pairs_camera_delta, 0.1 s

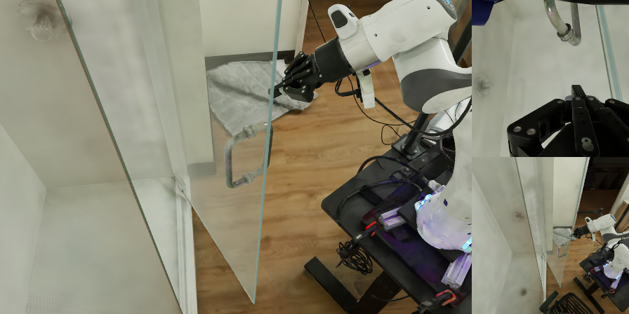R 81 -134 888, -76 35 55, -6 80 -59, 0. Camera 1255, 0 -57 -82

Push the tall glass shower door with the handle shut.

position x=-24 y=-7 z=+0 rotation rx=+1.3 ry=-0.3 rz=-0.3 grip=+1
